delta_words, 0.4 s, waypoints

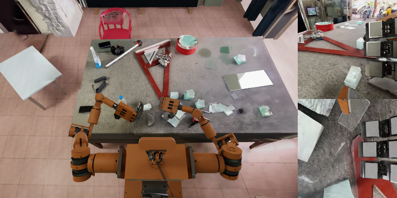R 163 1328 604, 32 94 7, 29 -3 -96, 33, tips -134 -55 130, -133 -94 125, -110 -121 125, -87 -146 113. L -145 1212 584, 15 51 85, 93 -36 5, 44, tips -133 60 129, -139 111 126, -114 137 127, -89 161 115. Camera 1374, -1 87 49, 100 1 0

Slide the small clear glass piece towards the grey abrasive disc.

R down 8 tipaway 0 close 2t500500500i500500500m501501500r500500500 L right 1 tipaway 0 close 2t501499501i500500500m500500500r500500500
